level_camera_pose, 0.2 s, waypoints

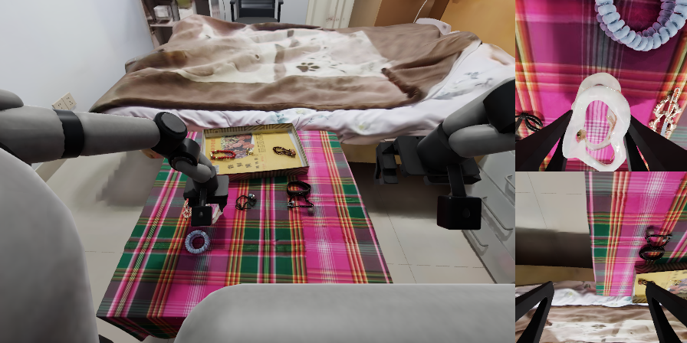R 263 312 284, 1 95 32, -100 1 2, 89. L -123 507 359, 1 100 -2, -100 1 -5, 46. Base. Camera 528, 0 72 70, 100 1 0
R566578321501595532400501502089 L469627340501600498400501495046 B500500500

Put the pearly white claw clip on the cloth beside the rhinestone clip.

L469627340500600499400500494040
